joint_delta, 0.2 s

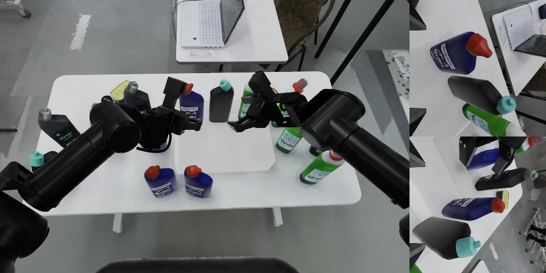R joints -57 -45 69 -84 -49 28 29, 584 -126 195, 40 67 -63, 87 -50 1, 97. L joints -49 28 -55 -90 77 50 34, 583 30 179, 62 -33 -71, -46 -89 2, 98. Camera 146 -7 851, 47 -3 -88, -2 -100 2

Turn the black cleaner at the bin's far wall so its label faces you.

R542499467459442523374509 L465550474456476534392501
